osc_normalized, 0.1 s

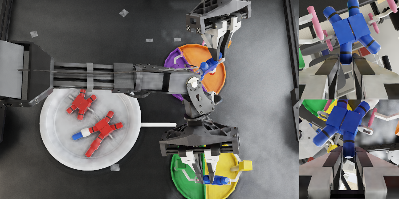R 133 -154 164, -70 -10 -71, 48 -80 -36, 14. L -133 -118 138, -79 -21 -58, -2 -93 37, 14. Camera -160 2 802, 28 0 -96, 0 -100 0

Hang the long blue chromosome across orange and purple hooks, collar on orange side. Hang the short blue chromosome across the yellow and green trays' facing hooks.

[0.000, 0.000, -0.012, 0.012, -0.001, -0.009, 1.00, 0.000, 0.000, 0.000, 0.000, 0.000, 0.000, 0.26]
